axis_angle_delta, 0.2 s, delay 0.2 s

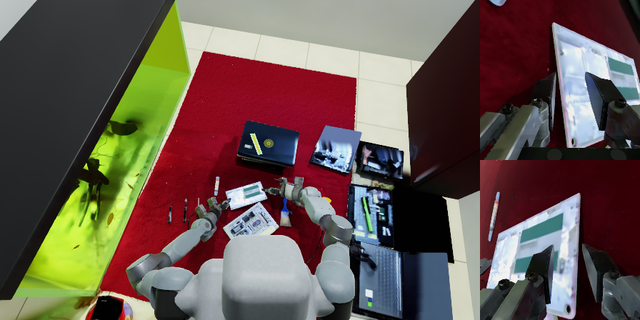R 549 -112 27, 32 73 -61, 22 -68 -70, 28. L 486 96 27, 68 -42 -60, 21 -68 71, 27. Camera 1 50 1538, 44 -1 -90, 0 -100 1

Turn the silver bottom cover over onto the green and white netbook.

right position: -0.1 1.0 -0.5; rotation: -0.90 0.16 -0.40 0.5; gripper: 2.8
left position: 0.3 -1.0 -0.6; rotation: 0.93 0.30 -0.20 0.4; gripper: 2.8
